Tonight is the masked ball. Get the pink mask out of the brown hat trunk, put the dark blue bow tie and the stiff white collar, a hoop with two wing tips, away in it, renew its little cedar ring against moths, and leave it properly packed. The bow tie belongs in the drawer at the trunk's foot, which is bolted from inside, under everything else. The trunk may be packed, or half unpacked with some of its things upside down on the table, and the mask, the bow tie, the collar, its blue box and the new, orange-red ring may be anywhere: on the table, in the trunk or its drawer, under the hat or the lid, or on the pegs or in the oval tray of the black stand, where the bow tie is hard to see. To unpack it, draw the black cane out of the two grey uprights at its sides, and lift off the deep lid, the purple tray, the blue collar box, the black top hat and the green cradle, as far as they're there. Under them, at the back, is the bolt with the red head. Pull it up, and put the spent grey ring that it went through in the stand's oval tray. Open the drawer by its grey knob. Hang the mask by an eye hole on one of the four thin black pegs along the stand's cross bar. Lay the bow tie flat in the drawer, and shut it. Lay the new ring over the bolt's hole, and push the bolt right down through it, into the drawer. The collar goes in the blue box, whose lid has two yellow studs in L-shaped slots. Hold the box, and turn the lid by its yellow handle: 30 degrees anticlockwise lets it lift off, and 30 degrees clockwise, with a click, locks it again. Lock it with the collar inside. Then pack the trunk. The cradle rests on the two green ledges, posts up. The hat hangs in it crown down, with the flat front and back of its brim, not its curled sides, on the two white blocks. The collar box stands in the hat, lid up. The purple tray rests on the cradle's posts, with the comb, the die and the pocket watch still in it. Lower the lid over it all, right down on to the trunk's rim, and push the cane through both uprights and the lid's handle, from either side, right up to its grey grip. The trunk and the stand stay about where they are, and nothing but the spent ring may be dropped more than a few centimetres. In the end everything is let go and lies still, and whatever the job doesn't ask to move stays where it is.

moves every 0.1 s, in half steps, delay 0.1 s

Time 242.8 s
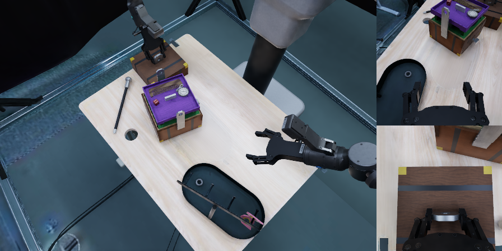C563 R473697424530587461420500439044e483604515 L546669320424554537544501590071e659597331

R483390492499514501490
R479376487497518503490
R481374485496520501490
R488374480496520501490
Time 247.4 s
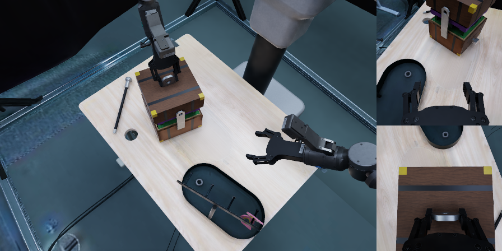C563 R488664368519586453408499461044e472603478 L546669320424554537544501590071e659597331

R500524500
R500518500
R501518499
R500522500
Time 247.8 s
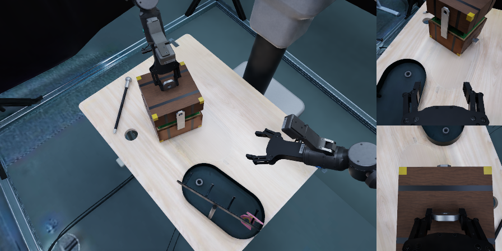C563 R488669368519586453408500461044e472605478 L546669320424554537544501590071e659597331

R500518500
R500516500e499492499
R500514500e499490499
R497510500
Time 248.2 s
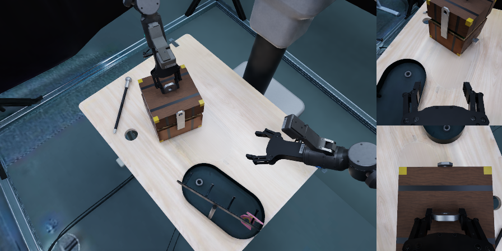C563 R488673368520586454408500461044e473606478 L546669320424554537544501590071e659597331

R497510500
R499508499
R500506500
hold
